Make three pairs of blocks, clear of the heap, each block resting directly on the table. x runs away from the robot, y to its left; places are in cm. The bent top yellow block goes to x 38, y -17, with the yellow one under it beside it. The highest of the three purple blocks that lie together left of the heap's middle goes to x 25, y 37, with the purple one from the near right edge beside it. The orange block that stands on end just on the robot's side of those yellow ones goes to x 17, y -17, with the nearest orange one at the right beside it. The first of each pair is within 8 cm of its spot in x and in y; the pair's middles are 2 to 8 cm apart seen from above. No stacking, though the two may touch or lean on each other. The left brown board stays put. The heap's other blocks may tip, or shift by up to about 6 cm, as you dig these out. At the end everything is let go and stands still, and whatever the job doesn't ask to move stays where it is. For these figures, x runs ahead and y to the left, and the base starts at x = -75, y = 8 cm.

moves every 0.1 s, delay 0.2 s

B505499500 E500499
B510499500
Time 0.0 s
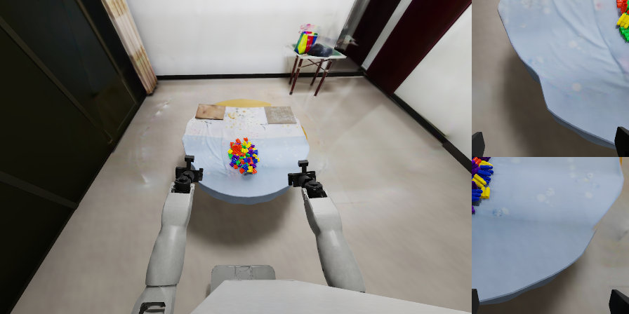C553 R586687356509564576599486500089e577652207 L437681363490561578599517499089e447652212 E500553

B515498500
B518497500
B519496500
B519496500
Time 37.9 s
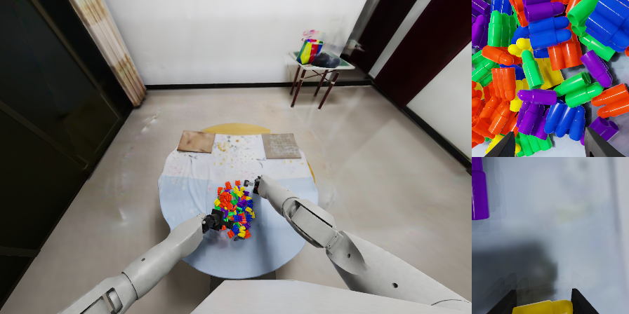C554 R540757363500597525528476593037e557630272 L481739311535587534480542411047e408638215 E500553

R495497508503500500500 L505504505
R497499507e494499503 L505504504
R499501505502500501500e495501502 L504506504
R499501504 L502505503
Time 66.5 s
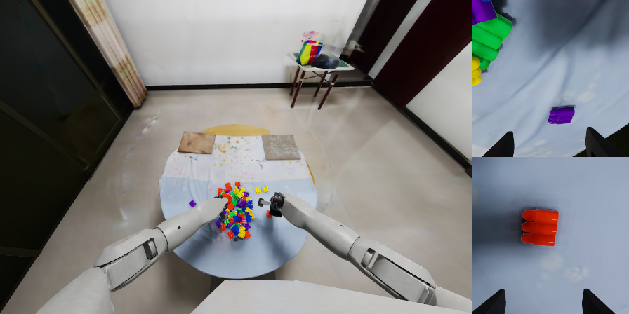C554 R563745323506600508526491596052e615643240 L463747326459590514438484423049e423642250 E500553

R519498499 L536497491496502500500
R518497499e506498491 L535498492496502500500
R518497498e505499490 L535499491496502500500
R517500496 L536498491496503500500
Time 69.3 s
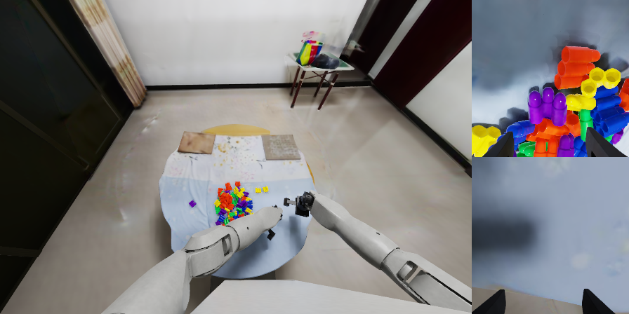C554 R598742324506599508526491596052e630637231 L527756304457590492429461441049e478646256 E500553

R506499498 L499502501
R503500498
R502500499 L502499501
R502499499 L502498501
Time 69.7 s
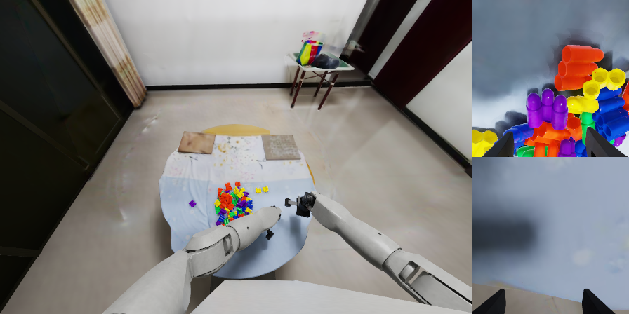C554 R600742323507599508526491596052e631636230 L526757304456590492430460441049e479646255 E500553

R501499499 L501498501
L500499500
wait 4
L497502502
L494505503
L492506503
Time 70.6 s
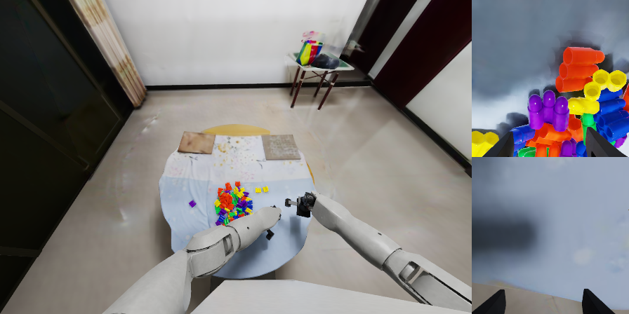C554 R600742323507600507526491596052e631636230 L527758304457590492429461442049e479646255 E500553

L494504502
L497503501
L498504500
L498505500
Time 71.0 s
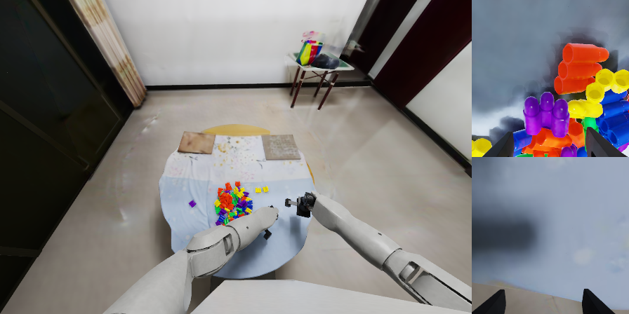C554 R600742323507600507526491596052e631636230 L524760305457590492429461441049e480646255 E500553

L498504499
hold
hold
hold
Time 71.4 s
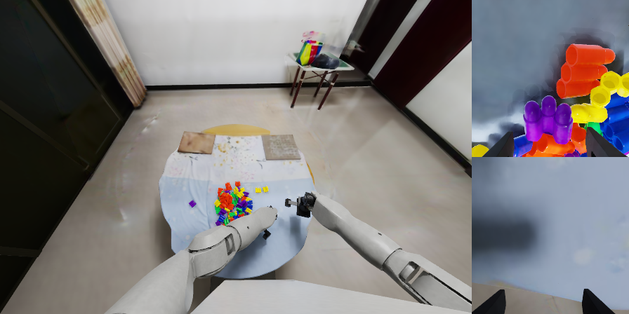C554 R600742323507600507526491596052e631636230 L523762305457590492429461441049e481646255 E500553

hold
L498502500
L497504499
L495507499
L495508498
L496507497
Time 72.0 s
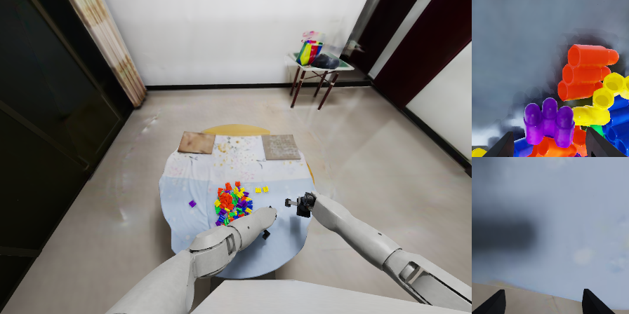C554 R600742323507600507526491596052e631636230 L522764305457590492429461441049e482645255 E500553

L497506497
L498504498
L499502498
L499501498
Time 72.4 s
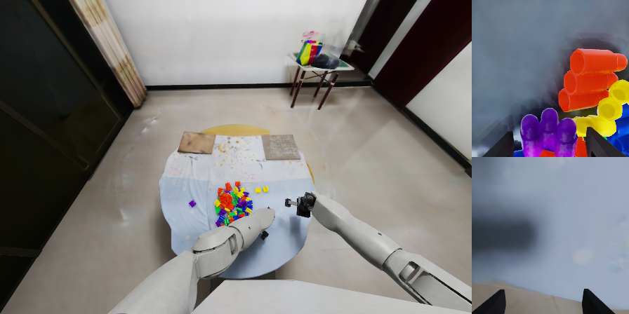C554 R600742323507600507526491596052e631636230 L520767305457590492429461441049e484645255 E500553

hold
L499500499500500500495
L500500499500500500495
L500500498500500500490
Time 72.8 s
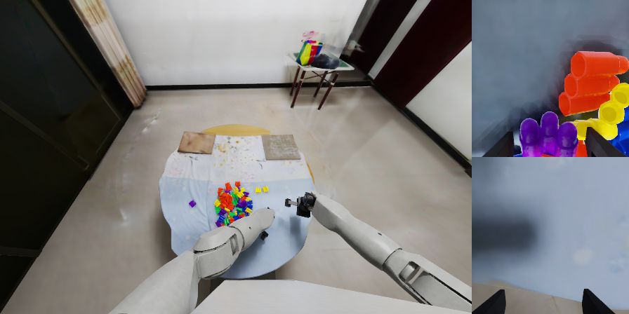C554 R600742323507600507526491596052e631636230 L520767305457590492429461441047e485645255 E500553

L500500498500500500491
L500499499500500500495
hold
hold
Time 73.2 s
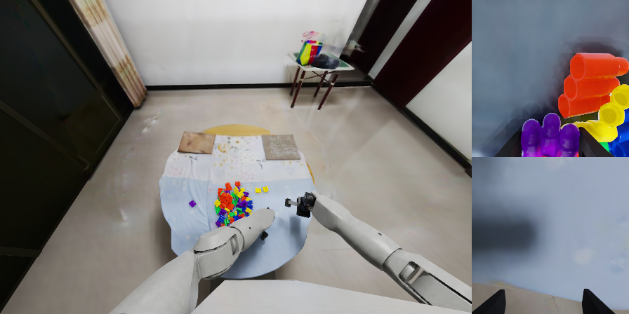C554 R600742323507600507526491596052e631636230 L520767305457590492429461441038e485645255 E500553

hold
L500499499500500500495
L500499500500500500505
hold
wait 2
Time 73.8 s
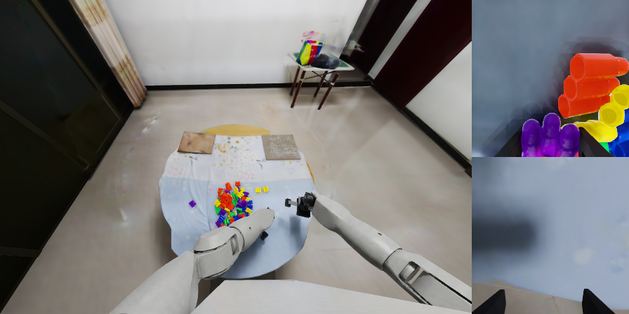C554 R600742323507600507526491596052e631636230 L520767305457590492429461441038e485645255 E500553

L502496499501500500500
L503493499503500500500
L505485499506500500500
L503479500509500500500
L499473501509500501500
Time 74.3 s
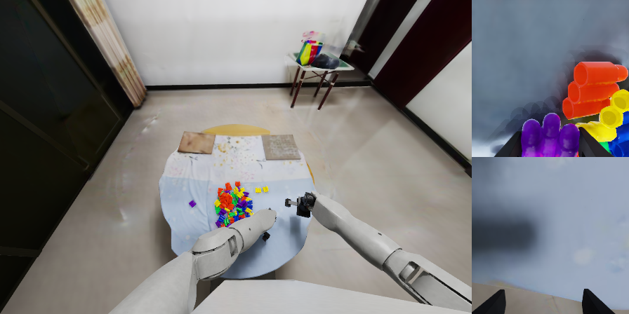C554 R600742323507600507526491596052e631636230 L524764304458591495429464440038e480646254 E500553

L497469502509500501500
L498466503505500500500
L498464504e469494512
L497478505e481494511
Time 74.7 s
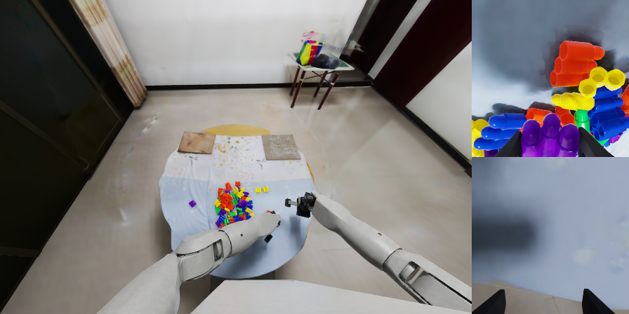C554 R600742323507600507526491596052e631636230 L525753302458590505429470436038e469648254 E500553

L497489510
L497496508
L499497504
L499498503
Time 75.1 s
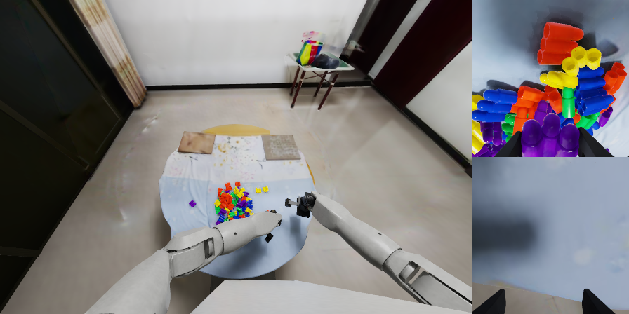C554 R600742323507600507526491596052e631636230 L524748303457590505429470437038e463647256 E500553

L499498503
L500498503
L500498502
L500498501
L500498501
L500498501
hold
L500498501
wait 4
R489500496500497501500 L486500505501501499500
R477500491499494502500 L472500510501501498500
R470501488499492502500 L461501513501501498500
R467502488499492503500 L455502515500500499500
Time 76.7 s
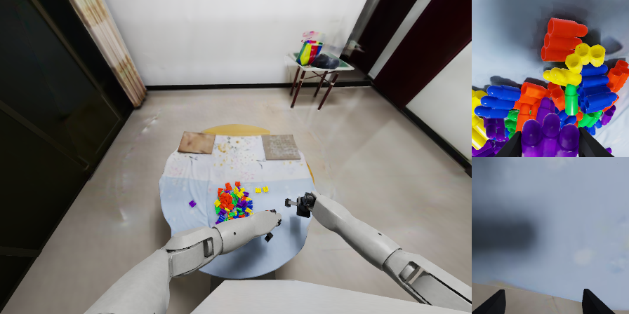C554 R598742322506600507524492597052e631637230 L522747304460591507427473437038e459647256 E500553

R466502490499492503500 L459501514500500498500
R467501490499493503500 L464500513500501497500
R467500491500493503500 L464500512
R467500492500492503500 L464500512500501498500
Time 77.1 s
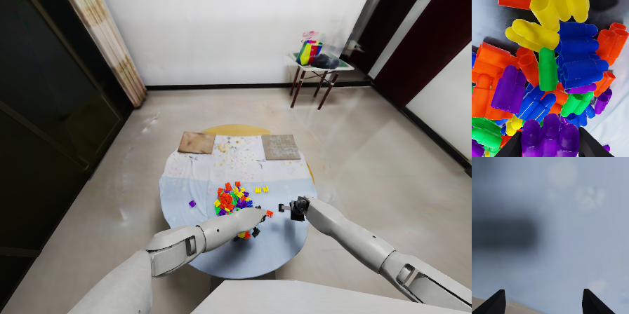C554 R586744316502600505514495599052e629638229 L504749311462592508427475437038e446646256 E500553

R469500491499492503500 L465500512500501497500
R468500491499492503500 L465500512500501497500
R468499494500493503500 L461500512501501498500
R467498494500493503500 L461500512
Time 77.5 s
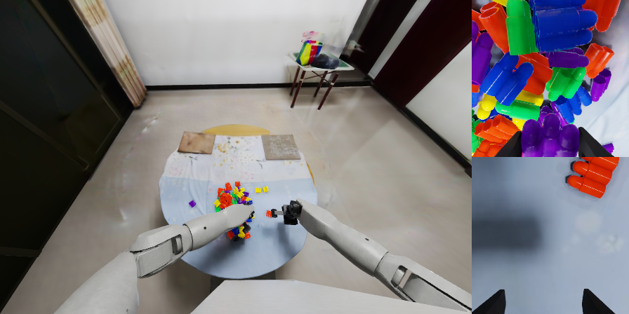C554 R574746311498600503503497600052e627639229 L493749315466594509424478438038e436643256 E500553

R466498494500492503500 L463500512500501498500
R467499493500492503500 L465500512500501497500
R467499494500492503500 L465499513500501497500
R468499494500492502500 L463499512500501498500
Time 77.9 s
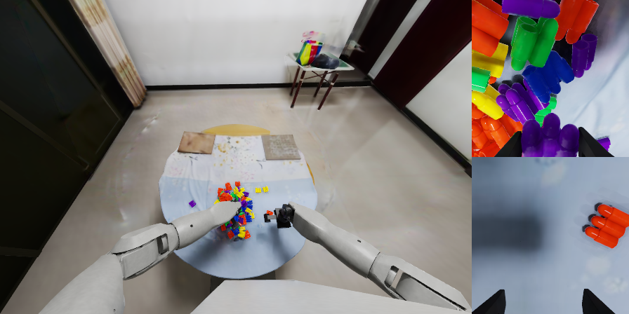C554 R563746307494600502493498600052e623641230 L479750321469595511422482440038e426640255 E500553

R467498494499493503500 L463500512500500498500
R466498494499493503500 L463500512500500498500
R467498495500492503500 L464500513500501498500
R467499494500492503500 L462500513501501498500
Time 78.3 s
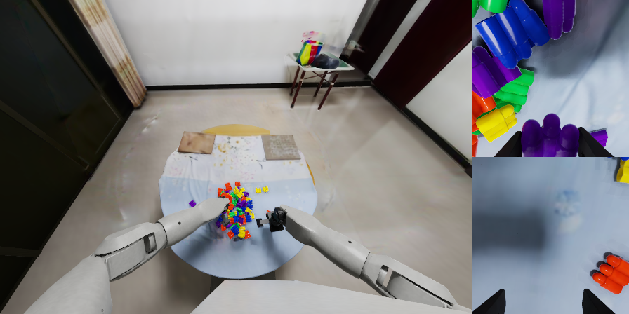C554 R551747302491600499483500599052e619643231 L466750326473596512421485441038e418637255 E500553

R467499494500493503500 L461500513501500498500
R467498494500493503500 L461500511500500498500
R468498494500492503500 L462500511500501498500
R468499493500492503500 L463500512500501498500
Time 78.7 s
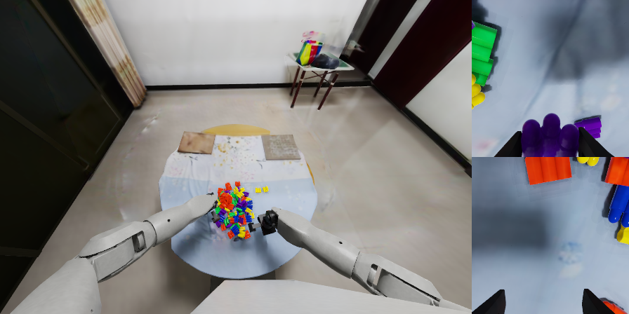C554 R538748298487599497473499596052e615645232 L452751331477596513419489442038e412634254 E500553

R470503494499493503500 L467507511500500498500
R471506495499493503500 L472514510
R481503499500495501500e489501509 L484510504
R490506503e491500508 L497513500
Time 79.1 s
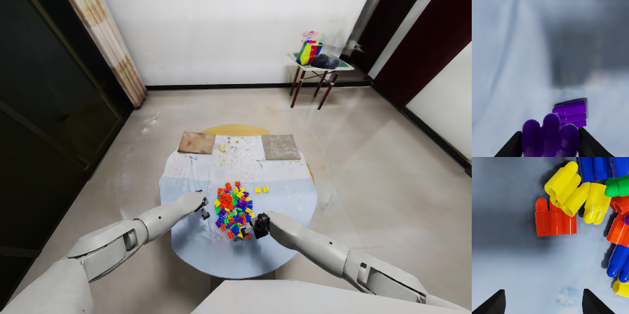C554 R528750294484598493463500593052e609647234 L437754336479597514419491442038e409632255 E500553

R496511507 L506517499
R497513507 L505518499
R496506503 L503511497
R494503504 L501508498
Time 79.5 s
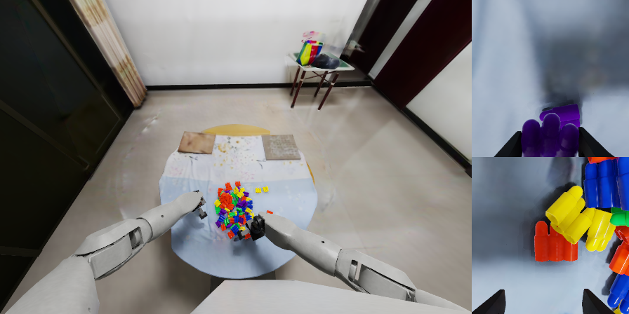C554 R526755294485599493461501592052e605648236 L437760337479597514419491442038e413633256 E500553

R495504504 L501509498
R496505504 L500510498
R497504503 L500509498
R497503504 L504508498
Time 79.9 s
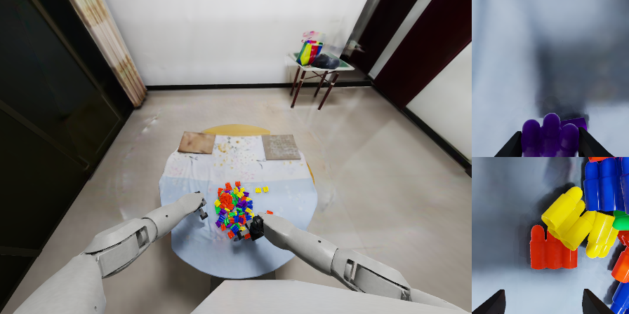C554 R525758294484599493461500592052e603649236 L436763337479597514419491441038e416635257 E500553

R497504504 L504507498
R497504504 L502508497
R497501504 L501505497
R497498504 L501502497
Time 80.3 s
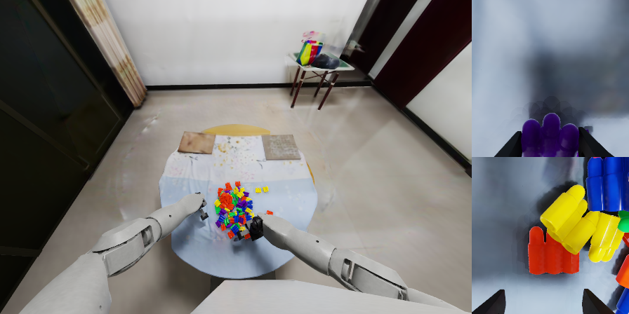C554 R525760294484599493461500592052e602650236 L437766337479597515419491442038e419636257 E500553

R497497504 L501501498
R497497504 L500501498
R498497503 L501500498
R499498502 L501500498
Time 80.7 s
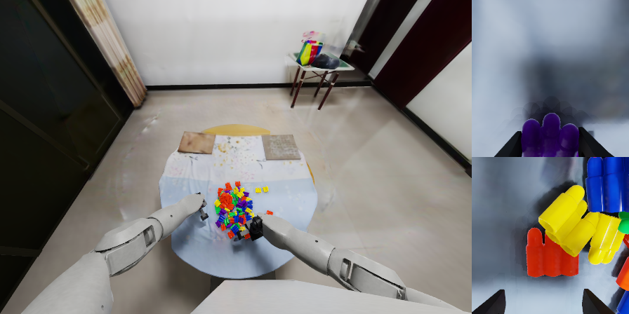C554 R524760295484598493461500592052e601650236 L436766337479597514419491442038e420637257 E500553

hold
hold
hold
hold
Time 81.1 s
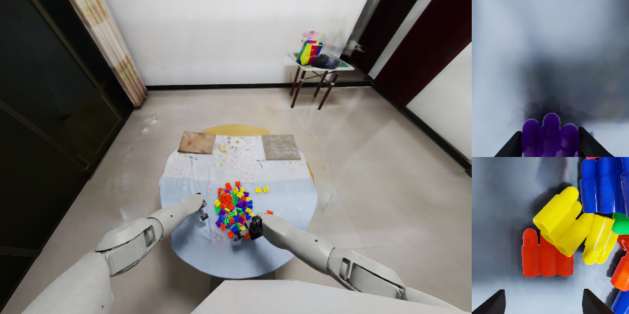C554 R524760295484598494461500592052e601650236 L437767336479597514419491442038e420637257 E500553

hold
hold
R500502500 L500499500500500499517
R500504500 L500499500500500499517
R499505499 L499496500500500500511
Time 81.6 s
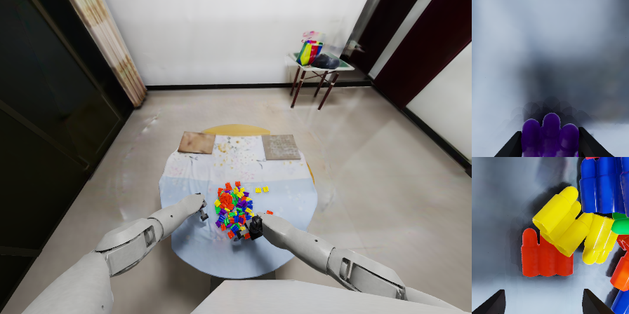C554 R524760295484598494461499592052e601650236 L437767336480597514419491442042e420637257 E500553

R499505499 L500494500
R498506499 L501485499
R498507499 L501476498
R498504499 L498472498
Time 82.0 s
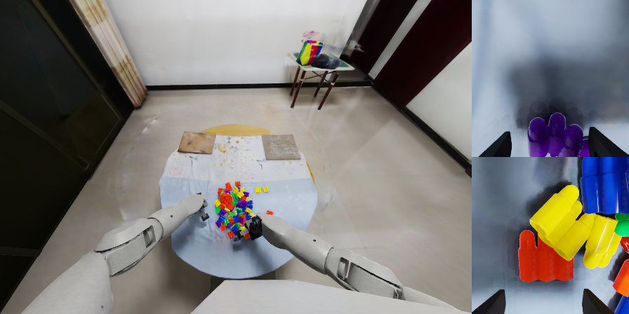C554 R524763295484598494461499592052e599650237 L439765336480597514418491443052e418636257 E500553

R498501499 L496474500
R499500499 L498479501
L499483500
L500485501
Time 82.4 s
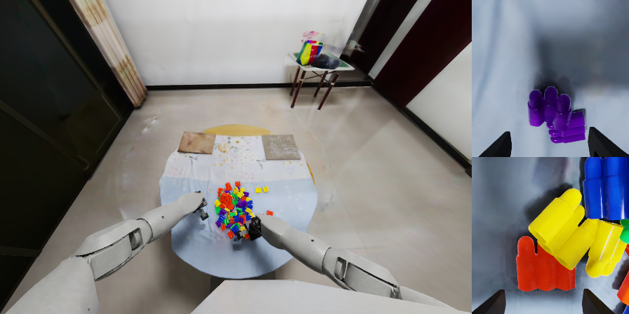C554 R523764295484598494461499592052e598651237 L438756335480597513418491443052e411633255 E500553

R500500499 L500487501
L500489501
L500490501
L498490501
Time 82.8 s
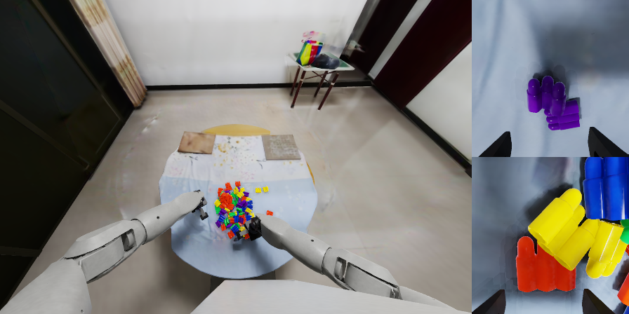C554 R524765295484598494461499592052e598651237 L440752334480597513418491444052e407631254 E500553

R499500500 L498489502
L499491502
L499494502
L499496503
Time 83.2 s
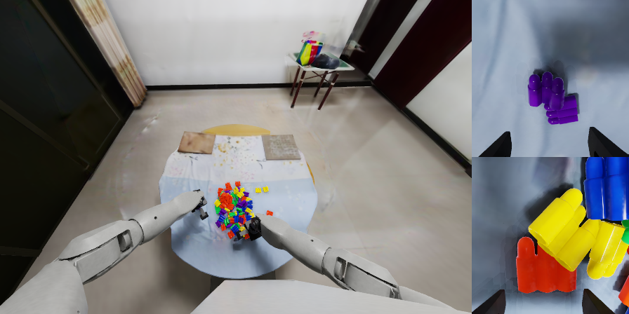C554 R523765295484598494461500592052e597651237 L440750334480597513418491444052e406630253 E500553

L499497503
L500497502
L499497502
L499497501
L499498501
hold
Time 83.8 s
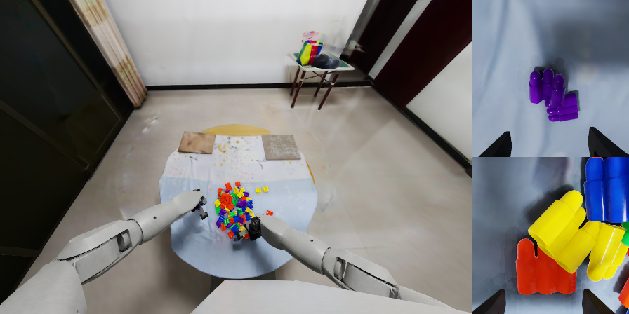C554 R523765295484598494461499592052e597651237 L440749334480597514418491443052e405630253 E500553

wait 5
R500502500
R500505500
R499506499
R498505499
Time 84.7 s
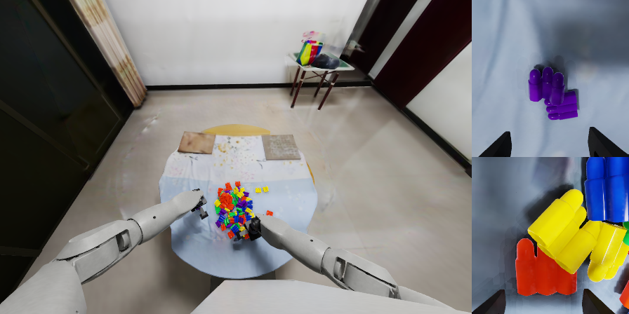C554 R524766295484598494461499592052e597651237 L440749334480597514418491443052e405630253 E500553

R498503500
R498502500
hold
R499500500
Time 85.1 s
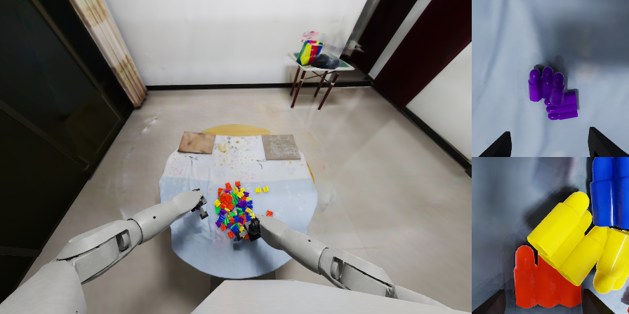C554 R523768295484598494461500592052e595651237 L440749334480597514418491443052e405630253 E500553

R499500500500500500495
R500499500500500500495
R500498500500500500490
R500498501500500500490
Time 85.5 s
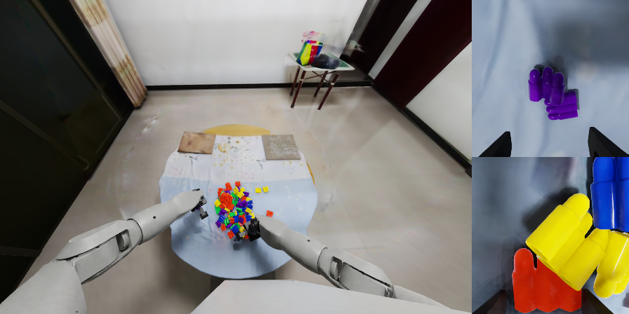C554 R523769295484598494461500592048e594651237 L440749334480597514418491443052e405630253 E500553

R501499501500500500494
hold
hold
hold
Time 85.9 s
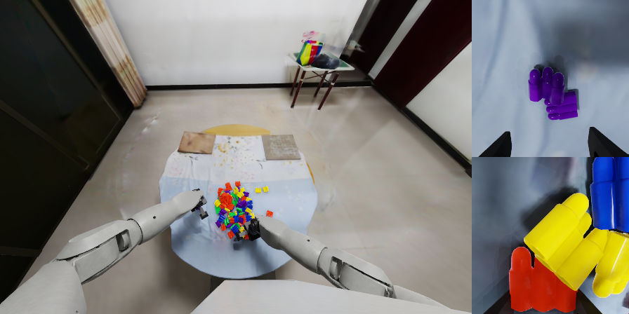C554 R523769295484598494461500592040e594651237 L440749334480597514418491443052e405630253 E500553

R500498500500500500495
R500498500500500500495
R503497501500500500495
R506497502500500500505
R511495505
R515493506
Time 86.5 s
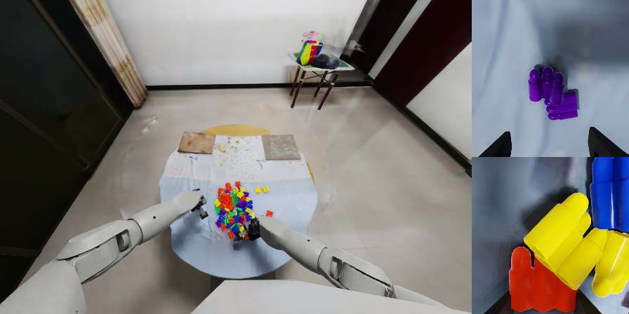C554 R523769295484598494461499592039e595651237 L440749334480597514418491443052e405630253 E500553

R517490508
R516488508
R515481508
R513475507
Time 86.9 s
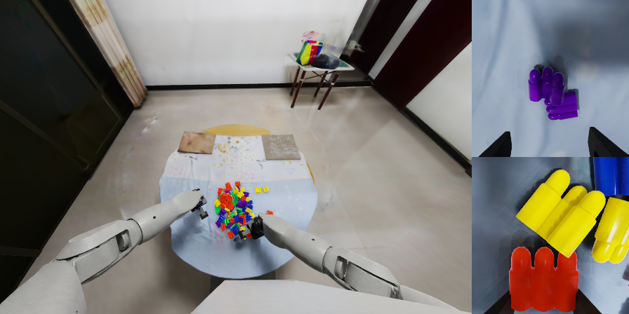C554 R529766297484599494461500592039e600650237 L440749334480597514418491443052e405630253 E500553

R509471504
R506469503
R503480501
R501492500
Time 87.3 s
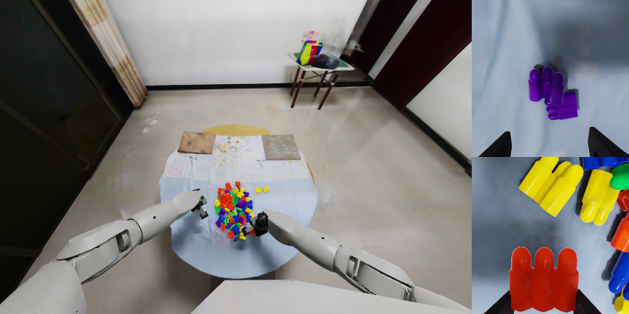C554 R532755299484598493460500592039e606648237 L440749334480597514418491443052e405630253 E500553

hold
hold
hold
hold
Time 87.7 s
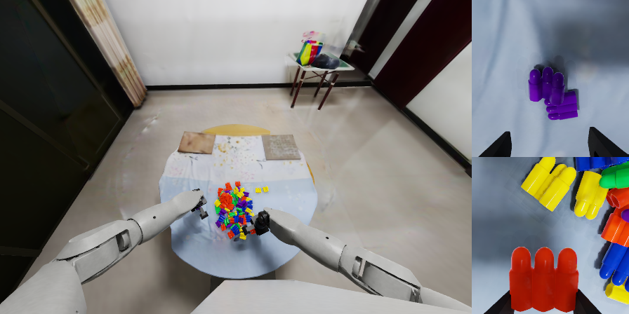C554 R532753299484598494461499592039e610646237 L440749334480597514418491443052e405630253 E500553

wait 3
R512500505501500499500
R525500509502501497500
R535500512503501496500
R538500515503500496500
R537499516504500496500
R533498516504500497500
R533499514503500497500
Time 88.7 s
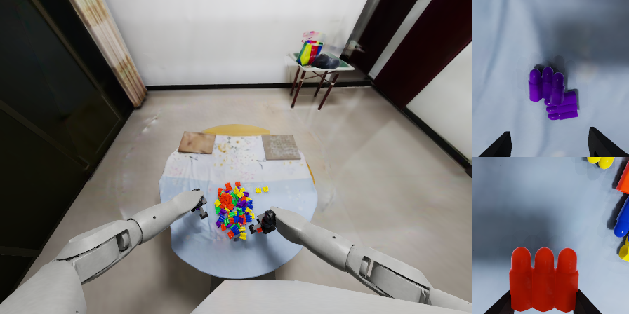C554 R545754303489599497462498592039e615644237 L440749334480597514418491443052e405630253 E500553

R534500513503499496500
R535499515503499496500
R535498516503500496500
R522498511502500498500
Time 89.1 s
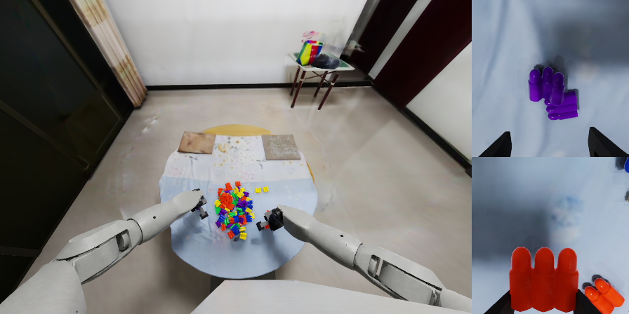C554 R557754308493600501461496592039e619642238 L440749334480597514418491443052e405630253 E500553

R519498509502500498500
R518499508502499498500
R519499509502499498500
R514498507
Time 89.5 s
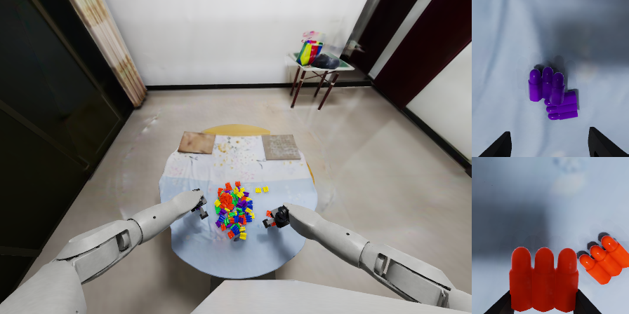C554 R565754311496600504462495592039e622640238 L440749334480597514418491443052e405630253 E500553

R513499506502500498500
R511499505
R511498505
R511498505
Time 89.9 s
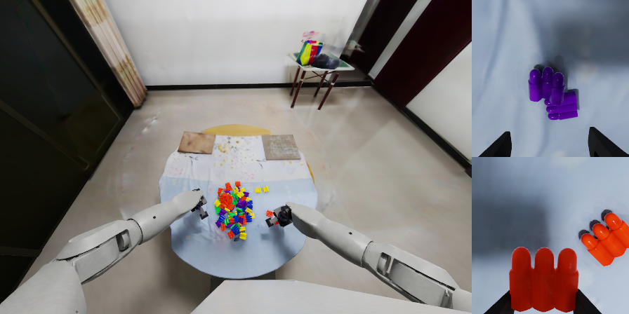C554 R570755313498600506461494592039e624639238 L440749334480597514418491443052e405630253 E500553

R511498506501500499500
R510498506
R508498505501499499500
R507498505
